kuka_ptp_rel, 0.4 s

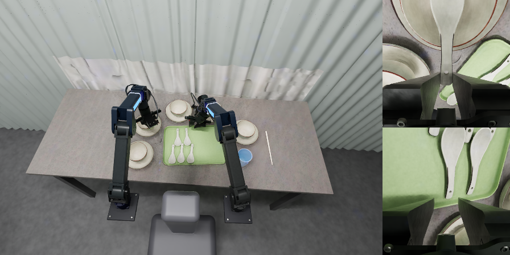R joints 16 151 118 -51 -25 10, 466 -43 66, -5 44 -89, -11 89 45, 35. L joints -3 146 123 -79 9 145, 432 202 116, -25 -14 -96, 53 -85 -2, 16. Camera -196 -45 1143, 52 1 -85, 3 -100 1

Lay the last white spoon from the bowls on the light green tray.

R: PTP_REL {A1 -4.03, A2 -9.48, A3 -11.98, A4 2.59, A5 4.18, A6 -3.27}
R: GRIP(35.7)
L: PTP_REL {A1 -2.79, A2 -1.98, A3 -0.51, A4 1.27, A5 -1.52, A6 -19.14}
L: GRIP(0.0)
